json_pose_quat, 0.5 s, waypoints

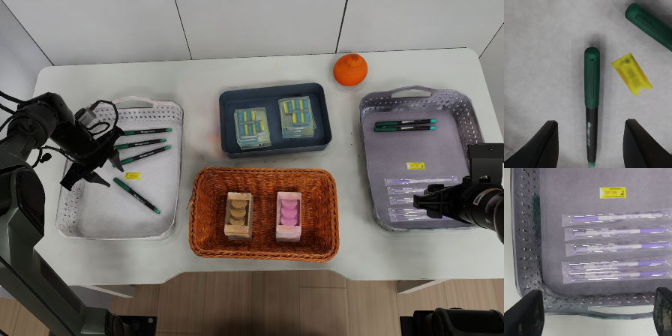R 218 -313 203, 46 -3 -89, -5 -100 0, 64. L 343 354 74, -14 -17 -98, 78 -62 0, 37. Camera -2 1 864, 40 4 -92, -3 -100 -6
{"right": {"position": [0.218, -0.313, 0.203], "rotation": [0.007, 0.971, -0.026, 0.239], "gripper": 0.064}, "left": {"position": [0.343, 0.354, 0.074], "rotation": [0.047, 0.895, 0.432, -0.100], "gripper": 0.037}}

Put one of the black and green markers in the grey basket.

{"right": {"rotation": [0.008, 0.971, -0.027, 0.239], "gripper": 0.065}, "left": {"position": [0.337, 0.348, 0.017], "rotation": [0.055, 0.893, 0.431, -0.113]}}
